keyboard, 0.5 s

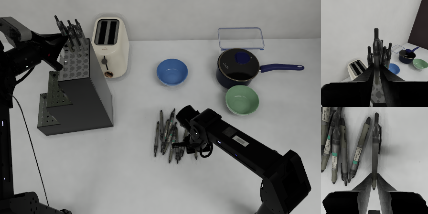R 113 877 261, 0 100 0, 99 0 12, 10. L -262 504 452, 61 23 75, 78 -1 -63, 10. Camera 902, -1 90 44, 100 1 0

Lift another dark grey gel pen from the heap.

R> a40 r53 s9 i2 q11 j2 x10 L> d1 f17 s1 x10
